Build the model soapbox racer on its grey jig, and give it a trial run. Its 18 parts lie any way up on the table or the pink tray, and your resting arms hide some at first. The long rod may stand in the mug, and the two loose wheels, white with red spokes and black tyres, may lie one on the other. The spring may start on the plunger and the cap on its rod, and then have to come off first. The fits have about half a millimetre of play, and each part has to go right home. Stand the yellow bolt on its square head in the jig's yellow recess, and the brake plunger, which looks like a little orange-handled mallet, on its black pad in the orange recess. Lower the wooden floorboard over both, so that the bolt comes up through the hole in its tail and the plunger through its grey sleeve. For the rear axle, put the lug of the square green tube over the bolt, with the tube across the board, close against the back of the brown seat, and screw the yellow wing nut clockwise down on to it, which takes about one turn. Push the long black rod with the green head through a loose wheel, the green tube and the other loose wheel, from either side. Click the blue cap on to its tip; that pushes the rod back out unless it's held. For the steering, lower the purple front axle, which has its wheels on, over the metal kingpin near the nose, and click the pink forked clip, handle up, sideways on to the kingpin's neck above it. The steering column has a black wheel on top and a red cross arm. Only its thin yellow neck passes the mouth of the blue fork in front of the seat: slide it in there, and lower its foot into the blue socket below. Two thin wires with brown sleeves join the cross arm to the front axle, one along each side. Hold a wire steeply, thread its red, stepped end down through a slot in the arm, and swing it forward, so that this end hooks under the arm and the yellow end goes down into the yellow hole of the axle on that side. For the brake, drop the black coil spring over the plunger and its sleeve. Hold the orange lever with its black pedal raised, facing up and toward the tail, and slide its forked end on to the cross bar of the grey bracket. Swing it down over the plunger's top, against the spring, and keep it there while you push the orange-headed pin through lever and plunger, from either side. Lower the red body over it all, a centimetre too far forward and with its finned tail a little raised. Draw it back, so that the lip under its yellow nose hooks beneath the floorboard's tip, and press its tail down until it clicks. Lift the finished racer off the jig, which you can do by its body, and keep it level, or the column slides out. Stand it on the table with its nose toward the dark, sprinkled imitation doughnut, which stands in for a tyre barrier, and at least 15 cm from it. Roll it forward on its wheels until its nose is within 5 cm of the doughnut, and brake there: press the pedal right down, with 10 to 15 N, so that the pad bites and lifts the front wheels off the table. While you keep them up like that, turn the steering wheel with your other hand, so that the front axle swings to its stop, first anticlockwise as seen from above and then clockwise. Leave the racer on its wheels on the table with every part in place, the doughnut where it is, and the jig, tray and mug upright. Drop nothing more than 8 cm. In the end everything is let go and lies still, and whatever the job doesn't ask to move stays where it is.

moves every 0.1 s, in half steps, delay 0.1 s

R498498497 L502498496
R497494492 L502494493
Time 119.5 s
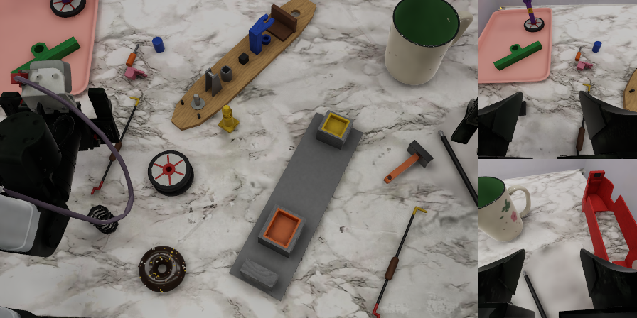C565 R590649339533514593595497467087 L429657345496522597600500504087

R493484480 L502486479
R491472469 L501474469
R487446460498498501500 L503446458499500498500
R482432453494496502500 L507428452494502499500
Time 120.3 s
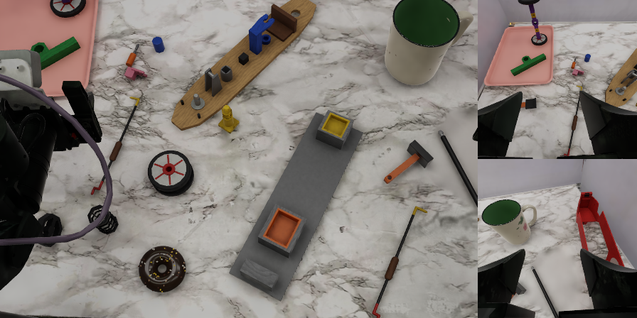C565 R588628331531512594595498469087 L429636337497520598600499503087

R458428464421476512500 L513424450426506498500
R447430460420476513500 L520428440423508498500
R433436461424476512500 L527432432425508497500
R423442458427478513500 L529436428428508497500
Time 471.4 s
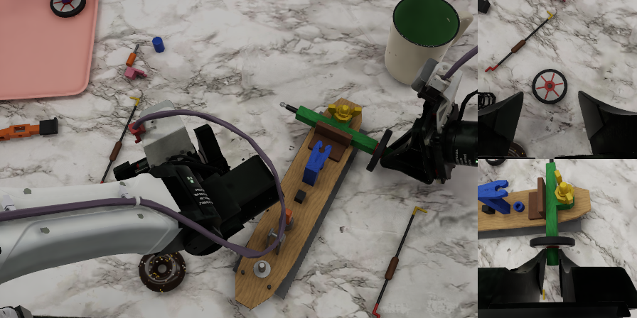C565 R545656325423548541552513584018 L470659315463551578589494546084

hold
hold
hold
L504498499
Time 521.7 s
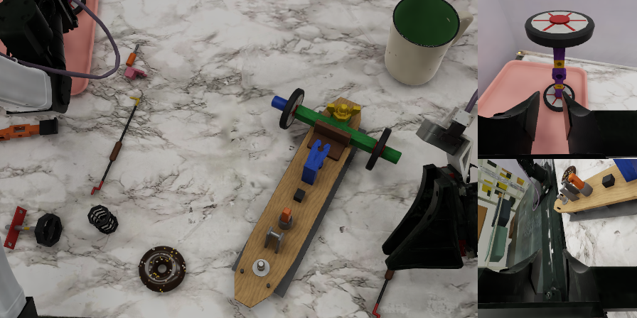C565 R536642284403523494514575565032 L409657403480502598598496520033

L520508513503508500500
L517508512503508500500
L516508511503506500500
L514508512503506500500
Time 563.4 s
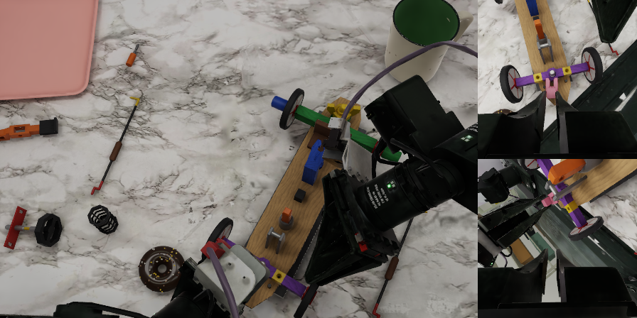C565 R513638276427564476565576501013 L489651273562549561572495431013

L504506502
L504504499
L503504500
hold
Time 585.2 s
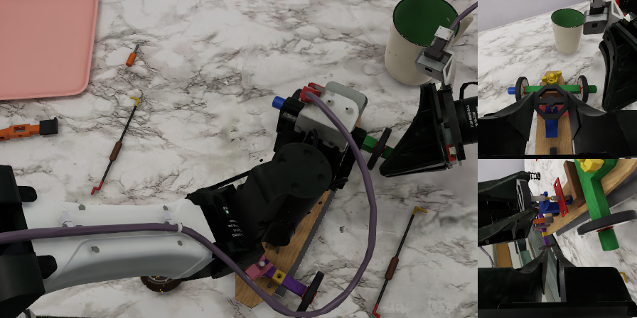C565 R539642312410544504543587525013 L522640322550520584586496450046

L492496489
L492496489
L493498490
L494498492500498497490
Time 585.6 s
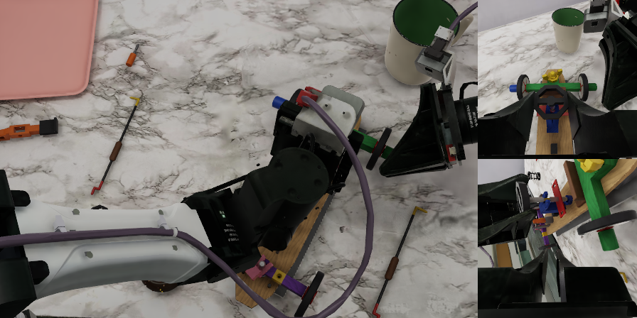C565 R539642312410544504543587525013 L521639321550520584586496450046

L496498495
L496496498
L496496501
L496496501
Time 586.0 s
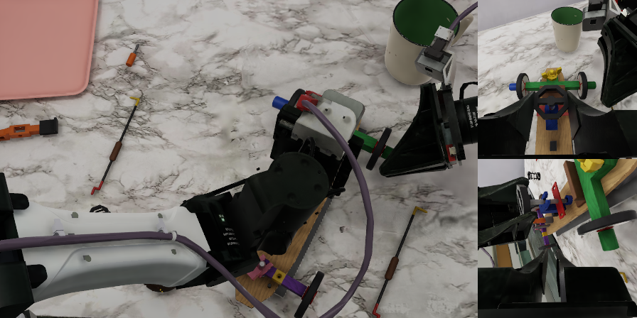C565 R539642312410544504543587525013 L521639320550520584586496450046

L496496501
L497496500
L498496501
hold
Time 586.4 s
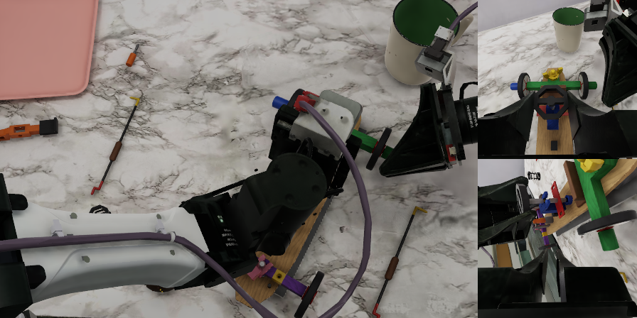C565 R539642312410544504543587525013 L520639320550519585587496450046

hold
hold
hold
hold
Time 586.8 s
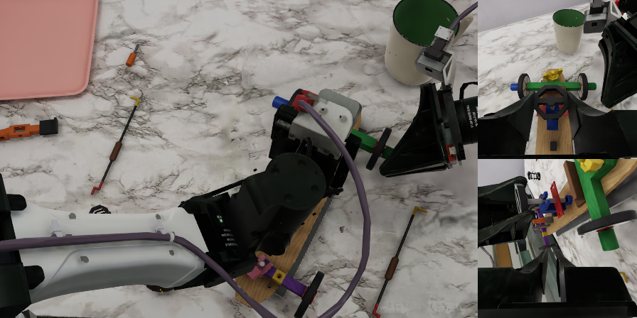C565 R539642312410544504543587525013 L520639320550519585587495450046

hold
L500504500
L500506500500500503490
L501508502
L501510502
L501512502
L500514503498500504490
L500516503
L499518506
L499520506498504504490
L500522503500506503490
L503522500500508503490
L502522503500510503490
L505518504500510503490
L504518502500508503490
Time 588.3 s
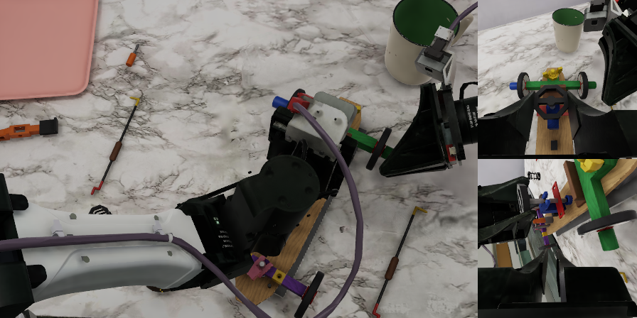C565 R539642312410544504543587525013 L520640320551518584586494449046

L504518502501506504490
L506518501501506504490
L504518502499506506490
L504518502499506506490
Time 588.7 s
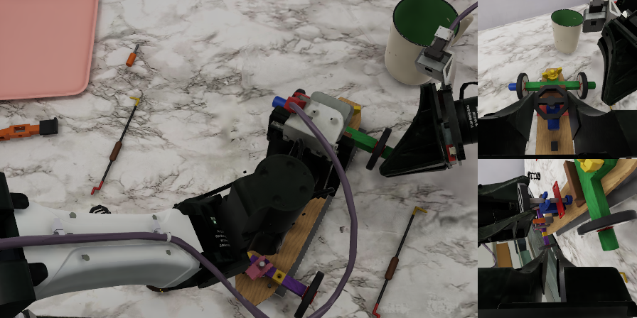C565 R539642312410544504543587525013 L520640320552517583585493448046

L504520502500504507490
L501518502500502507490
L502516499
L500516500
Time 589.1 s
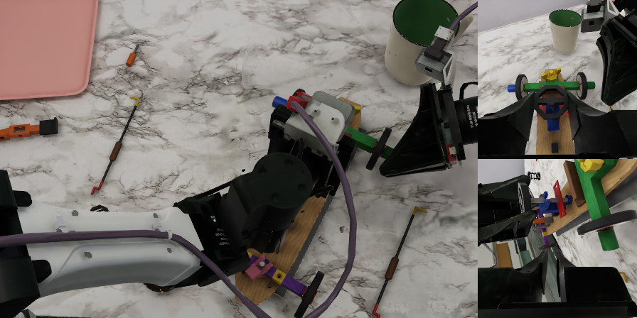C565 R539642312410544504543587525013 L520640320554517583584494446046

L499516498
L499516498
L499516498
L499516498
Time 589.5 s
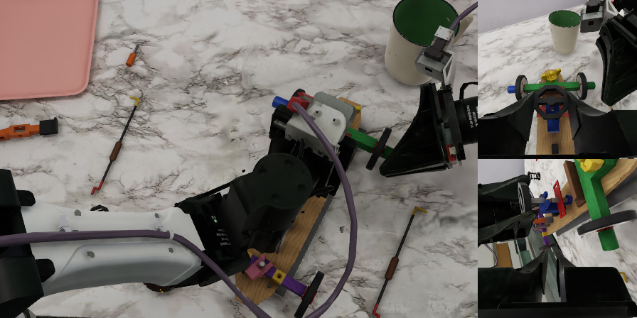C565 R539642312410544504543587525013 L520640321554516583584494446046

L499516498
L499516498
L499516498
L497514500
L498514497
L498514497
L499512496
L500510493497500502490
L500508493
L498506497500500503490
L498504497
L498502497
L496500495500496500490
L495500496
L495502496500492500490
L496502495500490500490
L496504495500490500490
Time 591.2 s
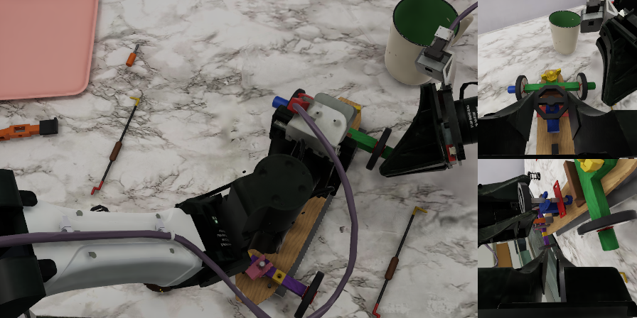C565 R539642312410544504543587525013 L520640321553516583585495447046

L496504495498492501490
L496504498498496501490
L496506501498500501490
L496508501498502501490
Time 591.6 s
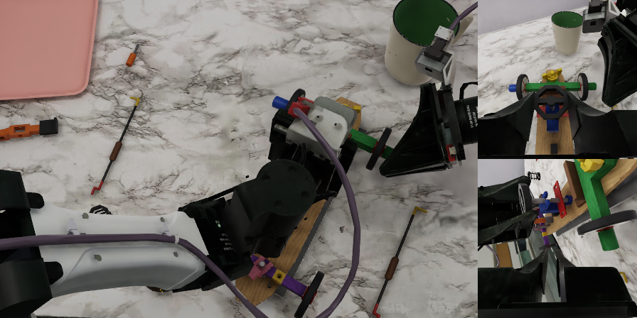C565 R539642312410544504543587525013 L520640320551515584586495449046

L497510500498504501490
L499512498
L499514498498506501490
L499514498497506502490
L499516498497506502490
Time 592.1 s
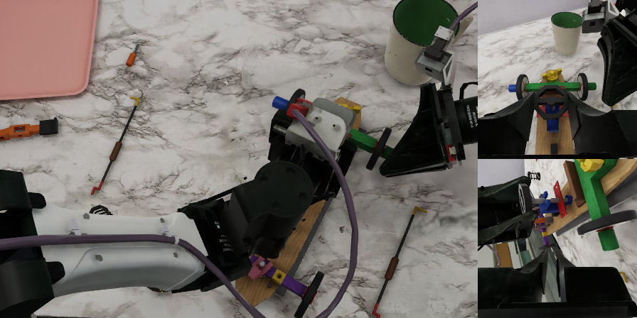C565 R539642312410544504543587525013 L520641320552515584585495448046

L500506500
L499504498
L499504498
L499504498
L499504498
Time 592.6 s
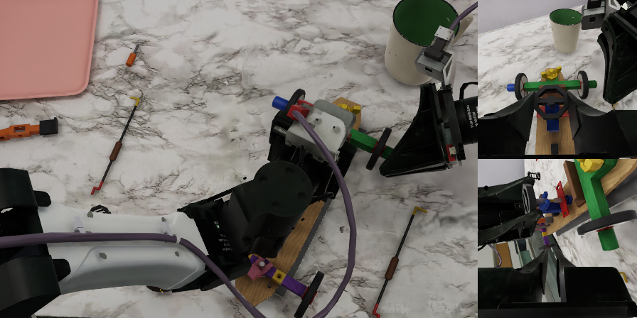C565 R539642312410544504543587525013 L520642320553515583585495447046

L499504498
L499504498
L499504498
L499504498
L499504498
L499504498
L499504498
L499504498
L499504498498500501516
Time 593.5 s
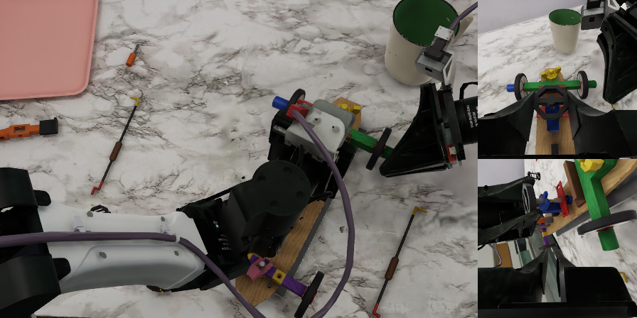C565 R539642312410544504543587525013 L520642320554515583584495446046

L499504498498500501516
L499504498498500501514
L500492500
L501484502
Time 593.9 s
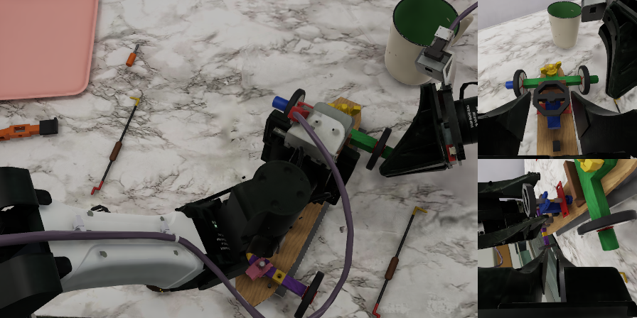C565 R539642312410544504543587525013 L520644320554518582584497445061

L501484502504498495500
L501484502504498495500
L503484500
L503484498
L501476494
L497468490
L488454484502498496500
L478442477499498496500
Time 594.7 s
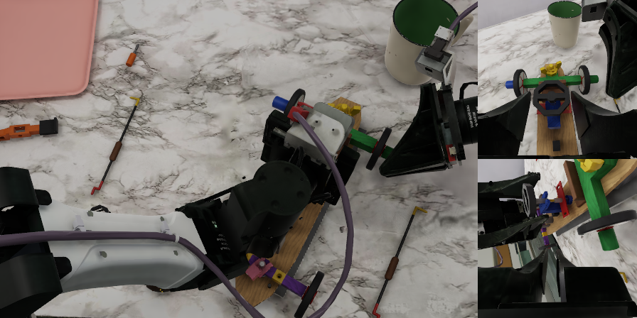C565 R539642312410544504543587525013 L520644320554518582584497445061

L453436481494496499500
L434442485490494503500
L404460492480492513500
L383478498472490519500
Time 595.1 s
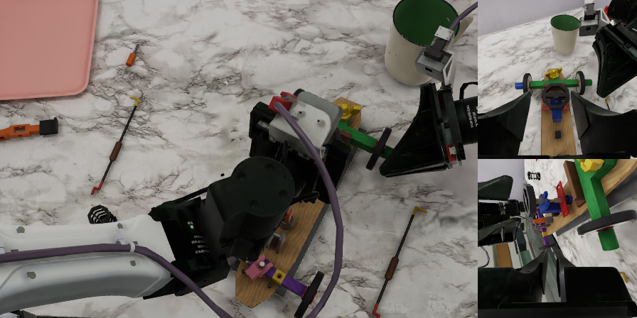C565 R539642312410544504543587525013 L515633317554517582584493446061

L355496504459488526500
L340512501449488531500
L330530493438490537500
L329532489431490537500
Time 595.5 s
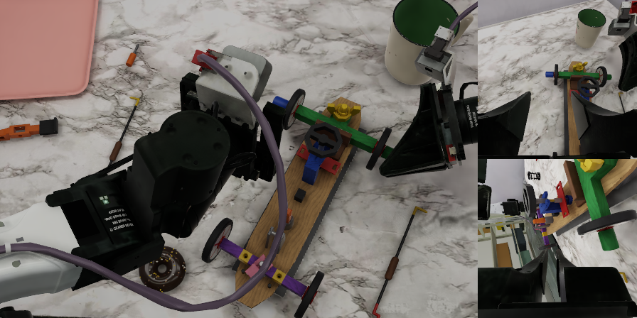C565 R539642312410544504543587525013 L494626319544532584589491456061

L332532484427492535489
L335538477425494534489
L346562469429498531476
L359578463433502528484
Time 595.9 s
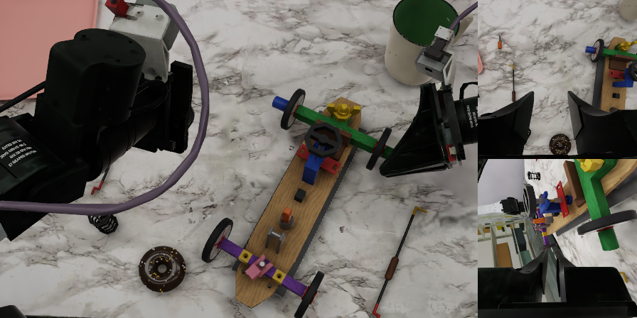C565 R539642312410544504543587525013 L467625322528561574595492471049

L382602464445506524473
L403616471453508518484
L420624478465510514485
L428630481468510511500
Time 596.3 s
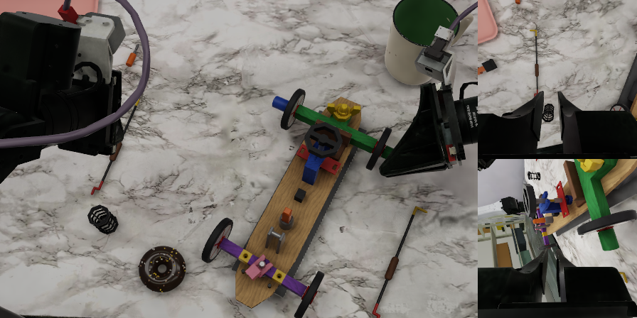C565 R539642312410544504543587525013 L447637320516580557598495479020

L450602493480512507500
L463574508490512503500
L481544512498512501500
L490528513500510500500
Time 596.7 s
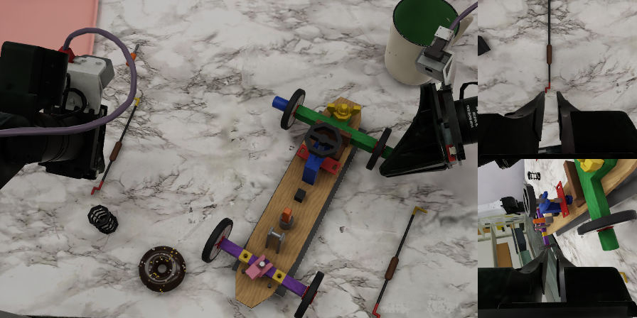C565 R539642312410544504543587525013 L437652317512588545598497480017

L498516507502510499500
L502510503500508500500
L503508500499508498500
L503506498499508498500
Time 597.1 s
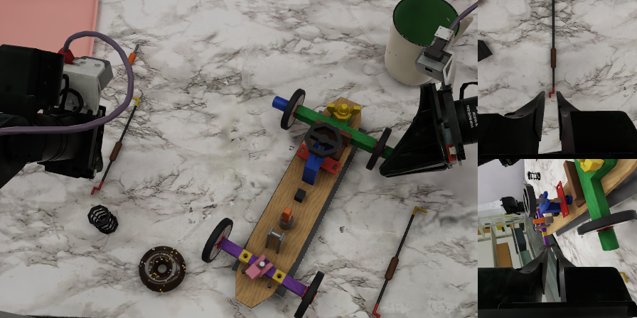C565 R539642312410544504543587525013 L436654318513588546598497478017

L503506498497508500500
L502506496497506500500
L502506496
L502504496
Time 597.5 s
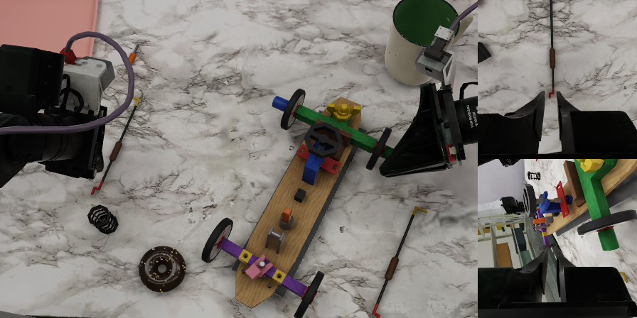C565 R539642312410544504543587525013 L436655319514588545597497476017

L500502497
hold
hold
hold
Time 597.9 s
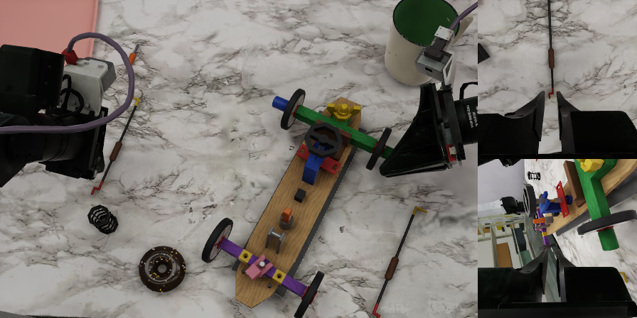C565 R539642312410544504543587525013 L436655318515588545597497475017

L500502497501500504500
L503502498503500508500
L503502498506500515500
L501500502510500523500
L499500506511498522500
L494502509512496519500
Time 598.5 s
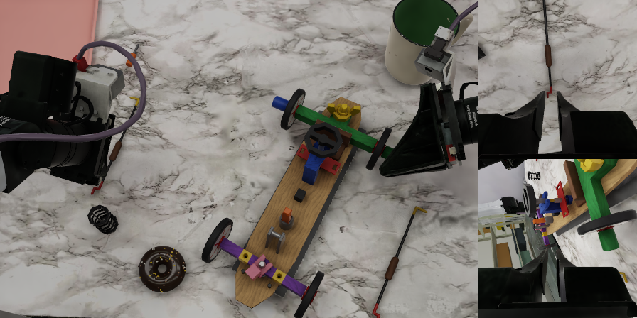C565 R539642312410544504543587525013 L437656317511589544596502472017

L491512512510492513500
L492520513509492508500
L495518514506494505500
L498518514508494504500
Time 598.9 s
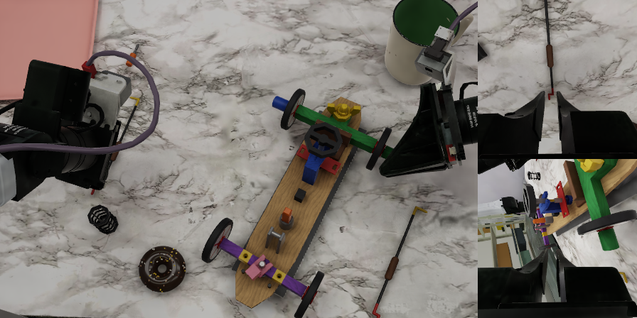C565 R539642312410544504543587525013 L436659317506589546596508472017

L501512514508494501500
L501510514508496501500
L502510513507496502500
L502510513507496502500
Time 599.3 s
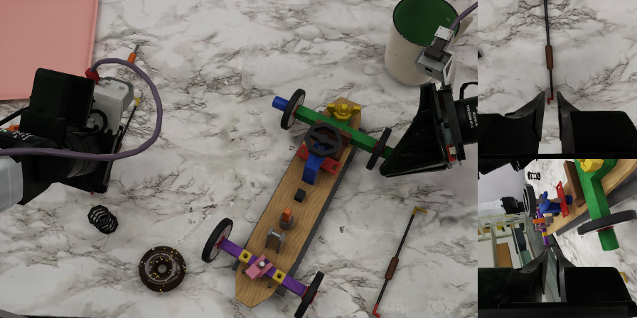C565 R539642312410544504543587525013 L436663317506589546596508473017

L501508512507496502500
L500508510506496501500
L500504510506496501500
L501504512506496501500
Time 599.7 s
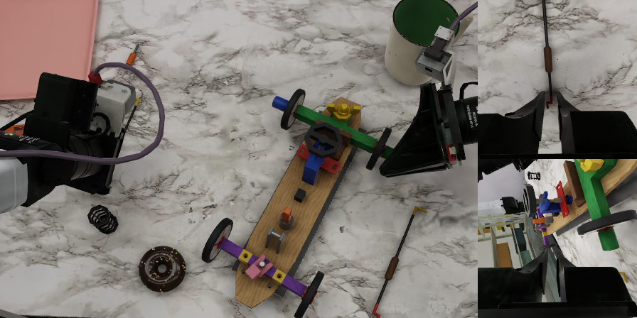C565 R539642312410544504543587525013 L436665317505588547596509472017

L500502510504496502500
L499502508504496502500
L500498507504496502500
L500496507504496502500
